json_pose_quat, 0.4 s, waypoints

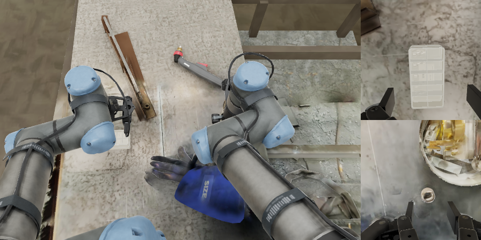R 425 -176 87, 0 0 -100, 0 -100 0, 45. L 416 209 86, 0 0 -100, -100 -4 0, 87. Camera 54 -9 944, 43 -1 -90, 0 -100 1
{"right": {"position": [0.425, -0.176, 0.087], "rotation": [0.000, -1.000, 0.001, 0.000], "gripper": 0.045}, "left": {"position": [0.416, 0.209, 0.086], "rotation": [0.001, 0.722, -0.692, 0.002], "gripper": 0.087}}

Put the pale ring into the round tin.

{"right": {"position": [0.422, -0.176, 0.025], "rotation": [-0.003, -1.000, 0.006, -0.002], "gripper": 0.044}, "left": {"rotation": [0.000, 0.722, -0.692, 0.002]}}
